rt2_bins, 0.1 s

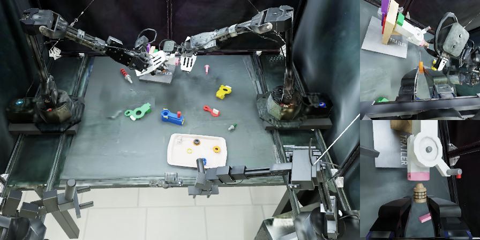R 241 -73 102, 51 15 -84, 85 -21 48, 20. L 142 27 149, 54 -56 -63, -7 -78 62, 9. Camera -883 -16 1017, 65 -2 -76, -2 -100 0

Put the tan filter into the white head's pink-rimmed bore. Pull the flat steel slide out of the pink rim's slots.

0 128 130 128 129 128 128 255 128 128 128 128 128 128 255
